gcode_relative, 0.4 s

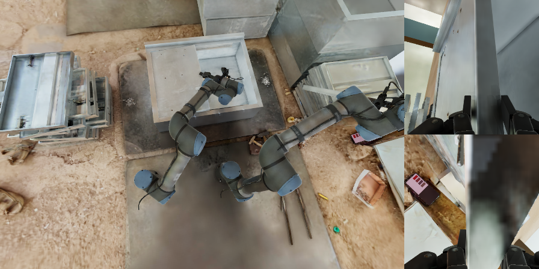R 163 -983 684, 34 -70 -63, 74 -21 64, 30. L 689 -161 280, 61 75 -26, 9 -40 -91, 31. Camera -109 -14 1374, 30 -9 -95, -11 -99 5

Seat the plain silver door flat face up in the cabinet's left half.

T1 G91 G1 X0.0 Y0.0 Z0.0 A0.0 B0.0 C0.0 S0.0
T2 G91 G1 X0.1 Y2.3 Z-7.3 A0.1 B0.1 C-0.1 S0.1
